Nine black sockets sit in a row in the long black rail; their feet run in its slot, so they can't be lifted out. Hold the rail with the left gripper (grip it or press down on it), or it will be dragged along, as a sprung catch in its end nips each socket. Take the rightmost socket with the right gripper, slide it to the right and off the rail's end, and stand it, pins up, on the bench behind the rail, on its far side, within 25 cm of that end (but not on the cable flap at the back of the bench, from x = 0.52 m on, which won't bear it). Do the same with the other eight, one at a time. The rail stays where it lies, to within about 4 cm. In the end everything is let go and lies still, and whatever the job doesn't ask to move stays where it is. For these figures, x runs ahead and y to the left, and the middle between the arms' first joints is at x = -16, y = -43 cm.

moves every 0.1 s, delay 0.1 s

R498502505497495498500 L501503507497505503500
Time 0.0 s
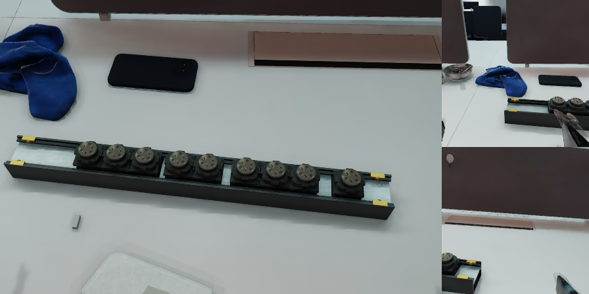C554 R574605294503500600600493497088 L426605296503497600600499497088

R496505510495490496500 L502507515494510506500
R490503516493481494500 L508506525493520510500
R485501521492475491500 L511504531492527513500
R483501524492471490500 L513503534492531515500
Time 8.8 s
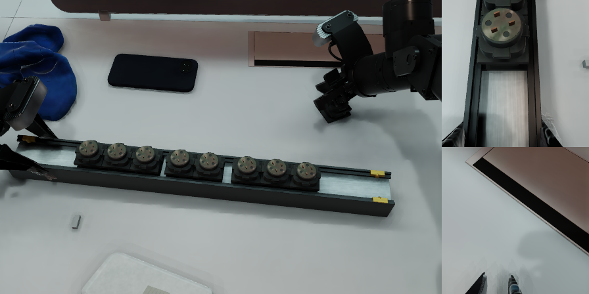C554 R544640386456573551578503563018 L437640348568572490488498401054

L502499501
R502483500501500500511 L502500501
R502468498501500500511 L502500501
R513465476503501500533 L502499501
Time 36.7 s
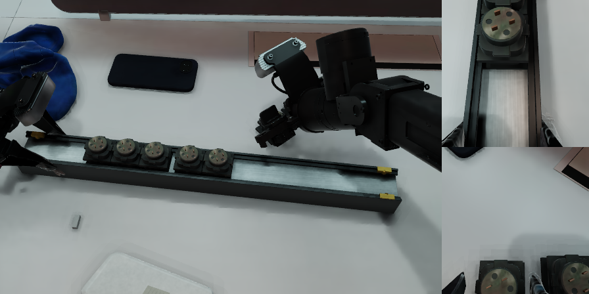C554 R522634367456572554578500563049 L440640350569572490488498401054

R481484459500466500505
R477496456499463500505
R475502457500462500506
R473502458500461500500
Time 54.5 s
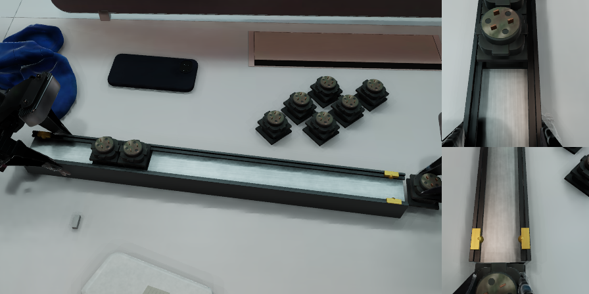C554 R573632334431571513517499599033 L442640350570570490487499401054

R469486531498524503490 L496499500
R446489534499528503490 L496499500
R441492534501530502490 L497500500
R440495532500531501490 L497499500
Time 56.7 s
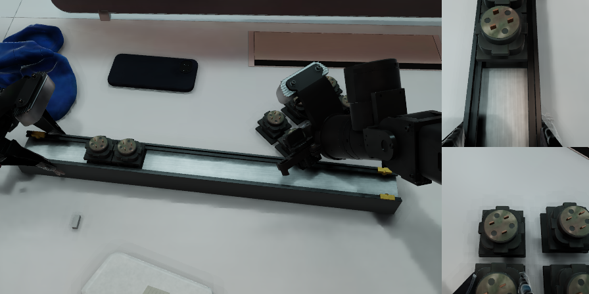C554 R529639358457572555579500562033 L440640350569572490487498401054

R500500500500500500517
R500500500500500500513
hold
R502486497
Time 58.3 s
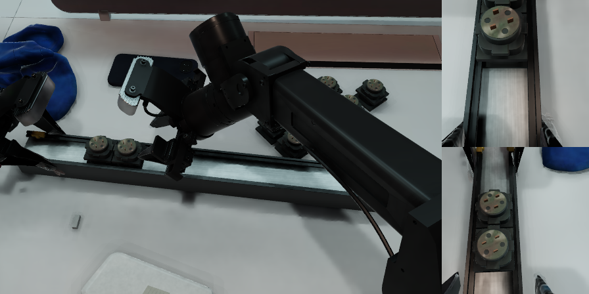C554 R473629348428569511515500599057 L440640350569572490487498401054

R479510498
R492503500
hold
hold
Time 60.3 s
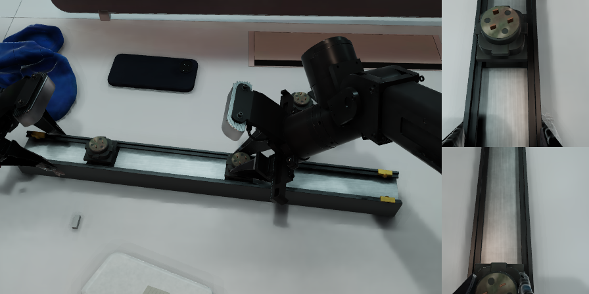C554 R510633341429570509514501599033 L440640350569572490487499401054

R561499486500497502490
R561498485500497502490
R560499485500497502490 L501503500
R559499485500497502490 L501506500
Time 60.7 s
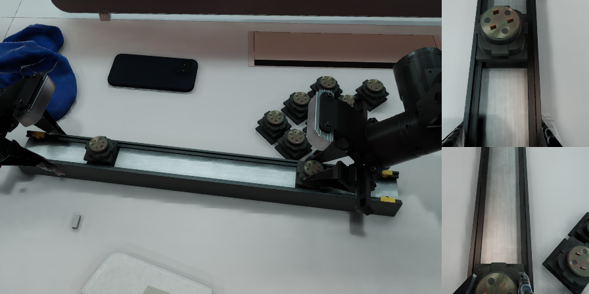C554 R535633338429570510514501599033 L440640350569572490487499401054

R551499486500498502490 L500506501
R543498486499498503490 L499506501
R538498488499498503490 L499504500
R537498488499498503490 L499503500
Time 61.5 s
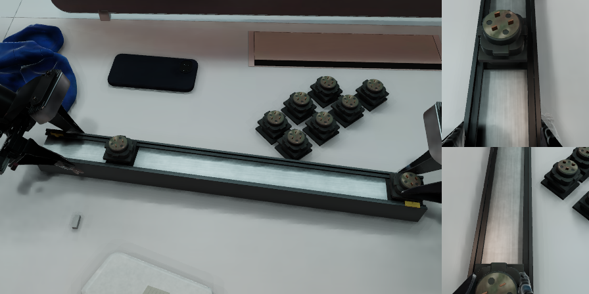C554 R564631332424564508511501599033 L448638349574566488485499401054

R520489532498527495490 L468510502501498509490
R492492535499533498490 L473509500501500509490
R461490537501534502490 L490506497501502506490
R456494538501535502490 L499505495499503504490
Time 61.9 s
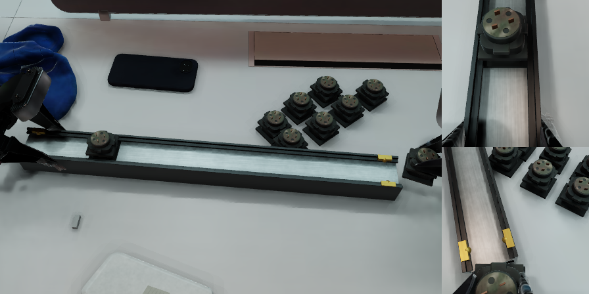C554 R568628342435569530542500591033 L440639351572569493490499400054

R460504537500536502490 L499503496499503504490
R463509537500535502490 L499502496499502503490
R475518527500524502490 L499503495
R487527517500513501490 L499502497
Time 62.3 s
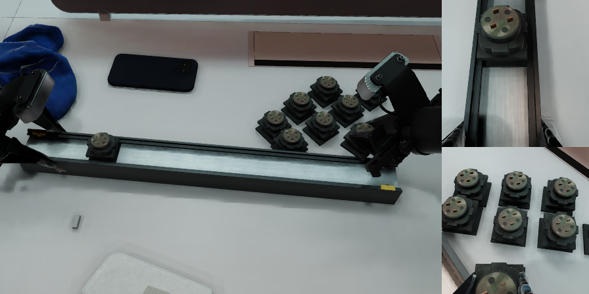C554 R550630354451569553573500568033 L440640351570571492489499401054

R500527508499506500490 L500501498
R502524502499503500490 L500501498
R501508503
R501503503
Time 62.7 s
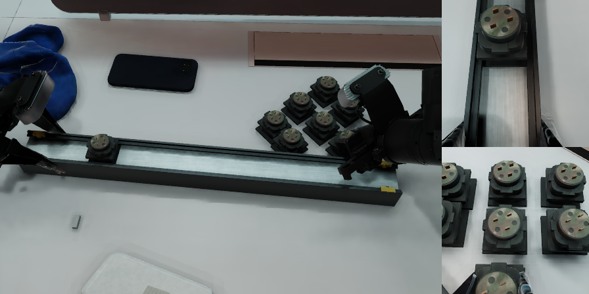C554 R549639357455570556578501562033 L440640350569571491489499401054

R501502502
R501502501
R501502501
R501502501
R501502500
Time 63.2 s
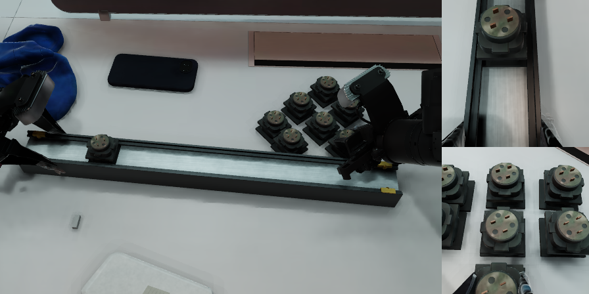C554 R549639357455569557579500562033 L440640350570571491489499401054

hold
hold
hold
hold
R499500500500500500517
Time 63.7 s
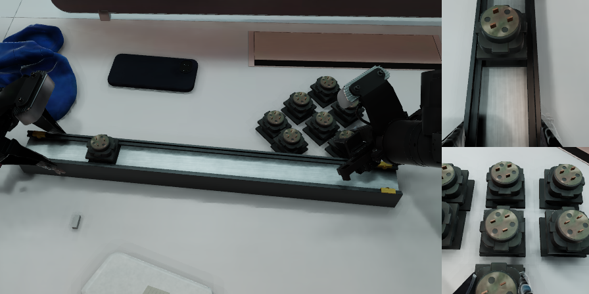C554 R549639357455569557579500562033 L440640350570571491489499401054

R499500500499500500517
R500500500499500500512
hold
R502487497
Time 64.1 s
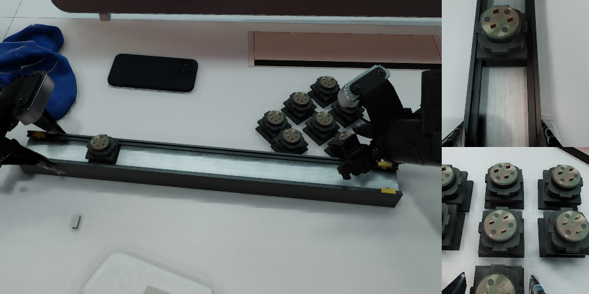C554 R549639358455569557579500562048 L440640350570571491489499401054

R504473494
R481464491501494501500
R459464491503488502500
R435480489502481503500
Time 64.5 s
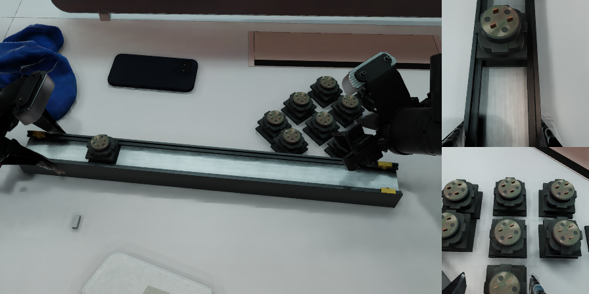C554 R546631356453569555577501564048 L440640350570571491488499401054

R428491490502479503500
R426498492502480503505
R427500491502480503505
R426498492502480503505
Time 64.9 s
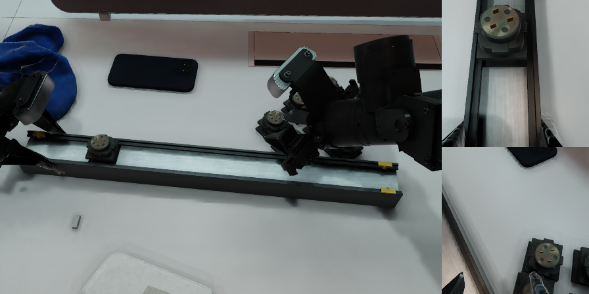C554 R518627352437565542558502582052 L440640350570571491488499401054

R427497493502480503500
R427499491502479503500
R427499490502479503500
R428500490502480503500
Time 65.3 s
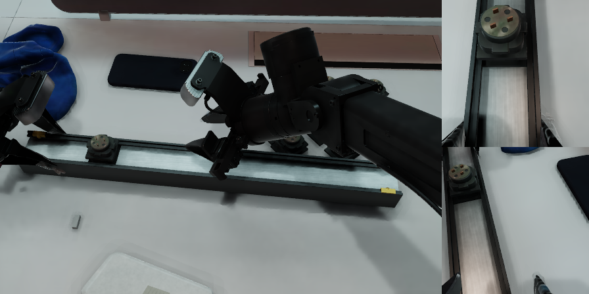C554 R489627350425561526534502594055 L440640350570571491488499401054

R429501491502481503500
R440507494501487502500
R450513497500492500500
R466512500499497500500
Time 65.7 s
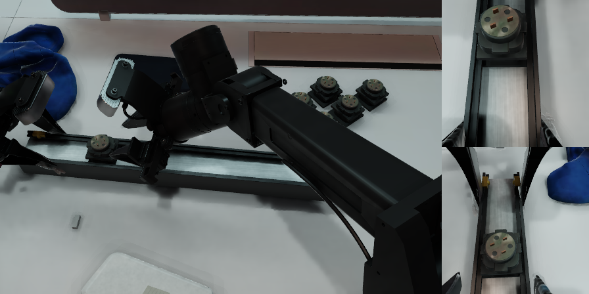C554 R463629348419558511514500599055 L440640350570571491488499401054

R479509500
R491502502
R498499502
R500498501
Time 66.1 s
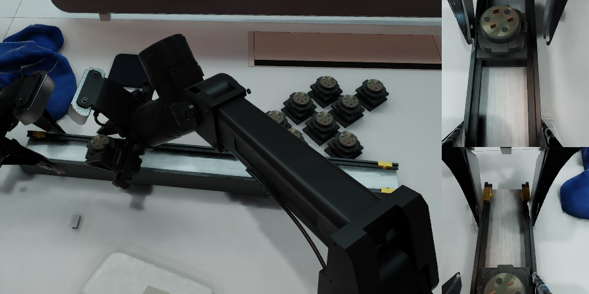C554 R455633348419558509512502599055 L440640350570571491488499401054

R500498501
R500498501
R500498501
hold
hold
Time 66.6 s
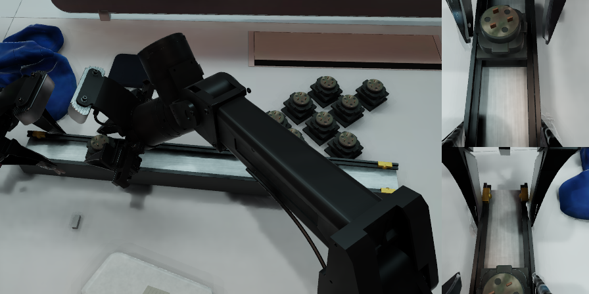C554 R455633348419558509512501599055 L440640350570571491488499401054

hold
hold
R500499501500500500462
R500499502500500500462
R500500502500500500477
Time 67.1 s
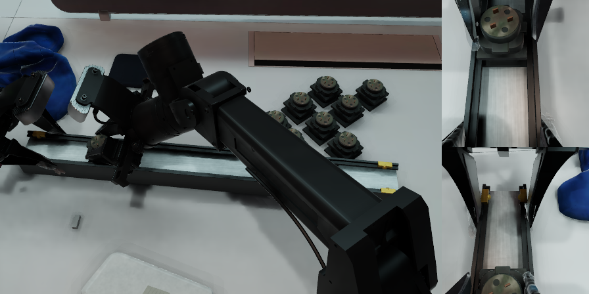C554 R455632349419558509512501599037 L440640350570571491488499401054

R501501501500500500486
R514501499500500500486
R527501496500500500486
R546501493
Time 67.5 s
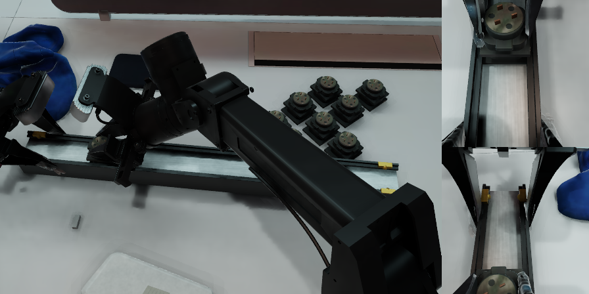C554 R457632348419557510513501599032 L440640350570571491488498401054

R558501491
R564502489
R564501489 L499500502
R563501488 L499500502
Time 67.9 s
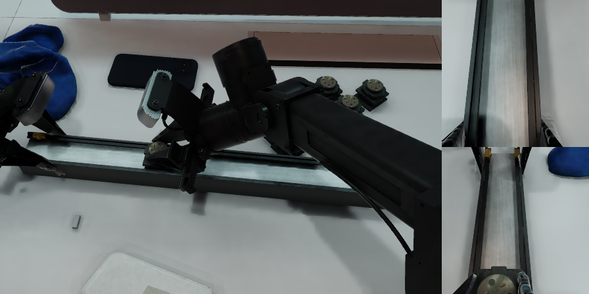C554 R480632346419558510514502599032 L440640349570571490488497401054

R562501487 L499500502
R563501486 L499500503
R562500485 L499500503
R562500484 L499500503
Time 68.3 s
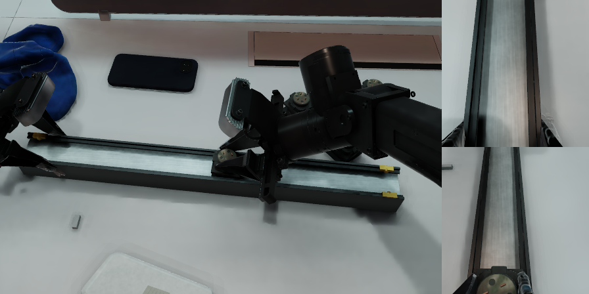C554 R504632343419558512515501599033 L440640349570571489488497401054

R562500484 L499500503
R562501483499497500490 L499500503
R561500482499497501490 L499500503
R559500482 L499503503
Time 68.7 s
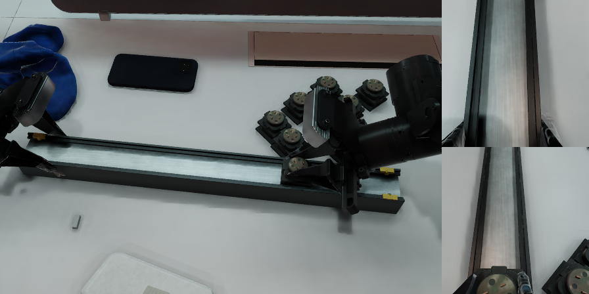C554 R529632339419558511514500599032 L440640349569571489487497401054

R558500482 L499507503
R550500484 L499507503
R542500486499497502490 L499506503
R538499487499498502490 L499504503
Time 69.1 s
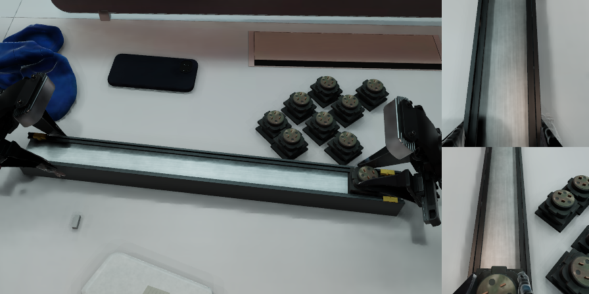C554 R552633336420558512514499599032 L440640349570571490488498401054

R538500487 L499502503
R542501487 L498501503
R549501489 L492499502
R538492506499508498490 L490500502
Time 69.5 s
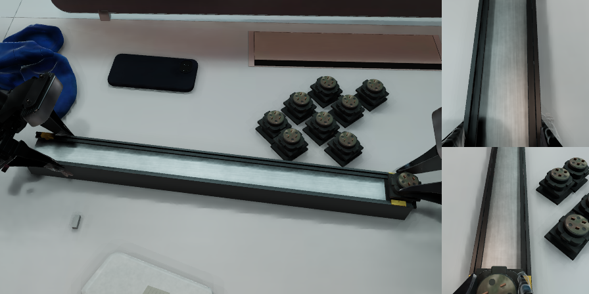C554 R566632333418557511513499599032 L443640349570570489487498401054

R521482522499515501490 L491500502
R497482538499523502490 L492500502
R485484545500530503490 L493500502
R476488549500533504490 L493500501
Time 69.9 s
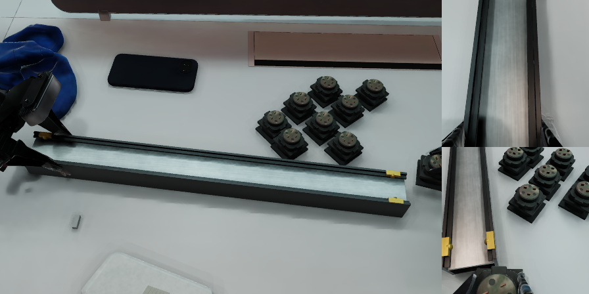C554 R573630341425560527534500594032 L442640349570571489487498401054

R477491551501535503490 L493500501
R479500551500535502490 L494500501
R480506550501533502490 L494500501
R487516536501522502490 L497500500
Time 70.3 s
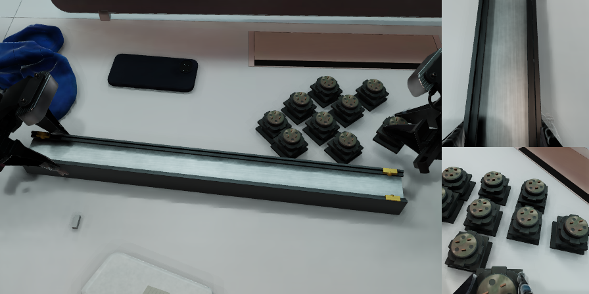C554 R563630359441559555568500573032 L441640350570571490488498401054

R495524523501512502490
R501523510500506501490
R501515504
R500505503
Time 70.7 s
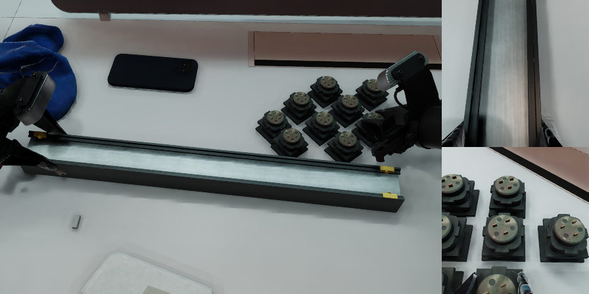C554 R561638366450559563579501562032 L440640350570571490488498401054

R500501502
hold
hold
hold
R500500501501500500518 L500500500501501500522
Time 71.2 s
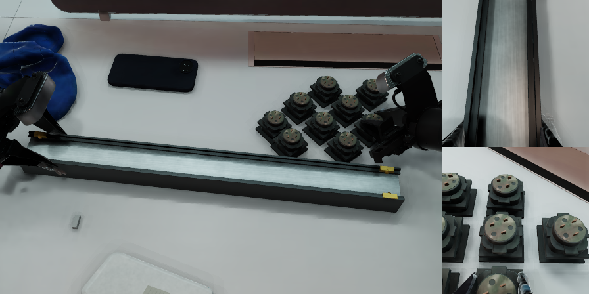C554 R561639367450559564579500561032 L440640350570571490488498401054

R500500500500500500518 L500500500501501500522
R500500500500500500512 L502497500501501499518
L508492500500500495500
R502485496 L508482500500500495500
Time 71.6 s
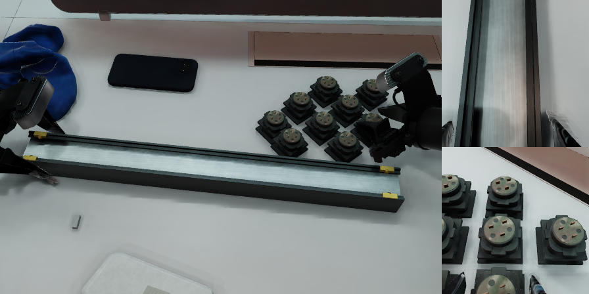C554 R561639367450558564579500561049 L438641350566574490488498401075

R505468493 L507475500500500496500
R503449480496499497500 L504468496500497497500
R501439469492499493500 L503464492499494496500
R499454468490499492500 L502467492500493496500
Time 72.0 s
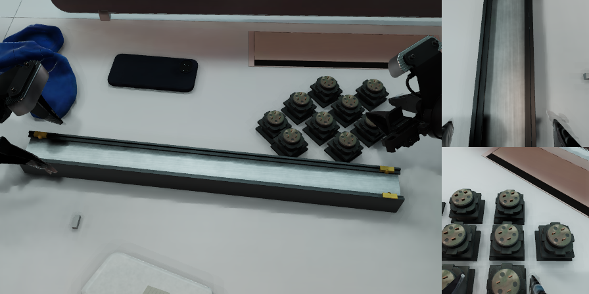C554 R562626363451561562579501561049 L439633349569572492490498401075

R497474473490499493500 L501475494500493497500
R499494483493500496500 L500489498500496498500
R501498492497500498500 L501494501
R501497498 L502497501
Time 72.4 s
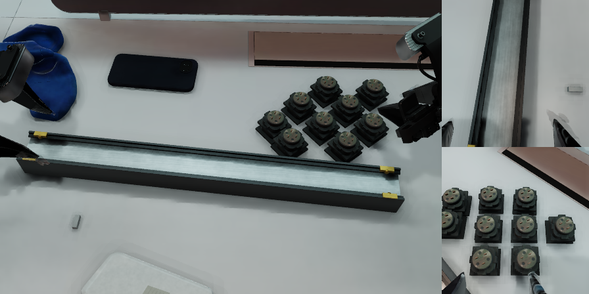C554 R561616355455570556579501562049 L439625347570571496496498400075

R501498498 L502497501
R501497499 L503497501
R501497499 L503497501
R501498499 L502498501
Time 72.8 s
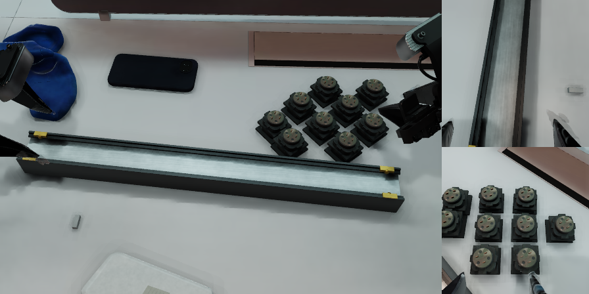C554 R561616355455570556579501562049 L439625347570571496496498400075

hold
hold
hold
hold
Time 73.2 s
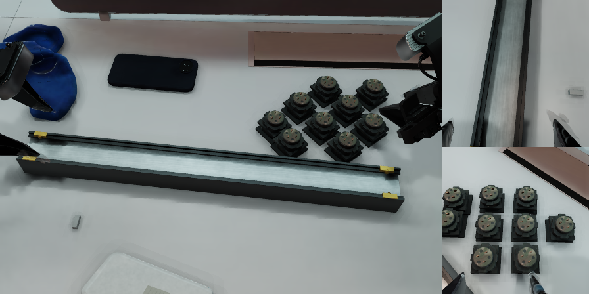C554 R561616354455570556579501562049 L439625347571570497497499400075

hold
hold
hold
hold
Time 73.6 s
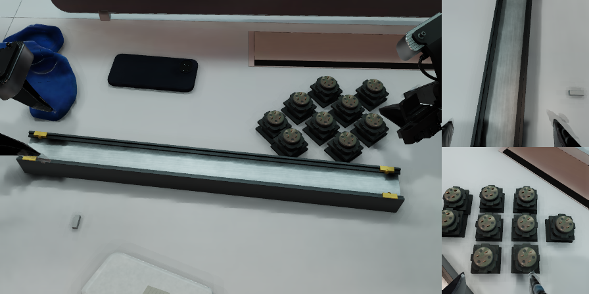C554 R561615354455570556579501562049 L440625347571570497497499400075

hold
hold
hold
hold
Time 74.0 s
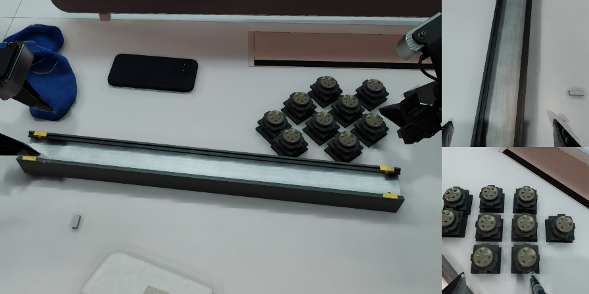C554 R561615354455570556579501562049 L440625347571570497497499400075

hold
hold
hold
hold
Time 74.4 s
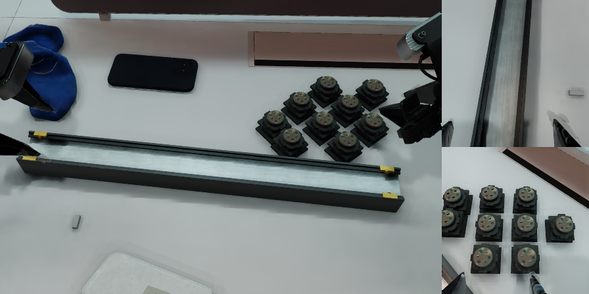C554 R561615354455570556579501562049 L440625347571570497497499400075

done
